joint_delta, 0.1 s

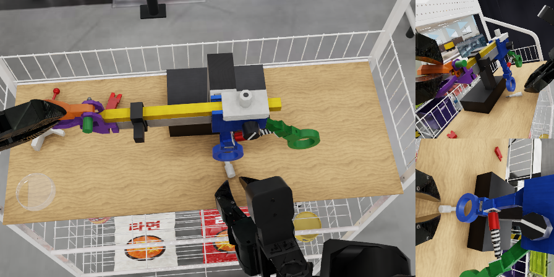R joints -57 -34 108 -104 -86 -11 -60, 498 -27 47, 79 17 -58, 20 -98 -1, 18. L joints -32 61 -32 -84 -55 -52 2, 540 210 239, 50 -79 -35, 12 46 -88, 13. Camera 239 38 774, 43 -3 -90, -8 -100 0

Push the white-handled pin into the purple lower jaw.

R500499502502501500502499 L500500500500500500500487
